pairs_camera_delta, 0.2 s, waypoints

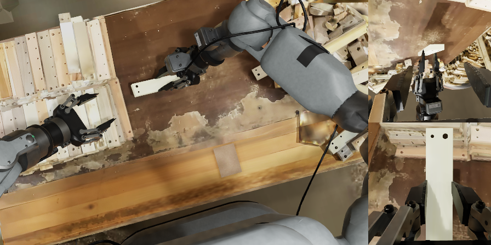R -59 -94 1192, -65 33 69, -33 -93 14, 30. L -176 -33 1092, 58 -38 72, -57 -82 3, 61. Camera 1257, 0 -16 -99

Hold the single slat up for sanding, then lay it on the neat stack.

R: position x=+0 y=+1 z=-8 rotation rx=-3.4 ry=-8.0 rz=+0.3 grip=-30 | L: position x=+3 y=-18 z=+2 rotation rx=-1.7 ry=+3.5 rz=+6.9 grip=-1
